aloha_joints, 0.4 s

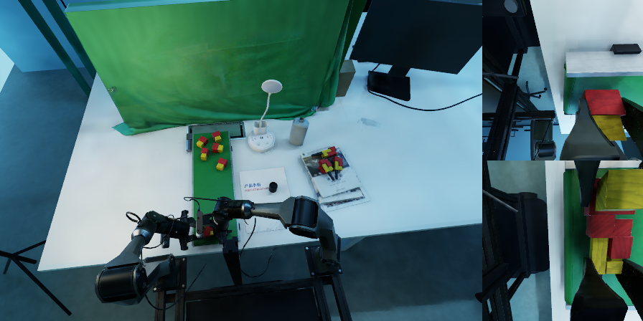R joints 72 112 -80 3 55 -22, 124 94 56, 0 14 -99, 100 1 0, 31. L joints 0 63 -16 -47 55 -56, 119 175 62, 3 -61 -79, 100 2 2, 38. Camera -173 15 1040, 53 -3 -85, -8 -100 -2
[0.007, 1.096, -0.274, -0.814, 0.962, -0.976, 0.38, 1.250, 1.956, -1.405, 0.051, 0.955, -0.377, 0.31]

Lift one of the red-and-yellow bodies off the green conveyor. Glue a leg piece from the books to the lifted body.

[-0.003, 1.122, -0.274, -0.846, 0.966, -0.962, 0.00, 1.250, 1.957, -1.414, 0.042, 0.926, -0.365, 0.00]
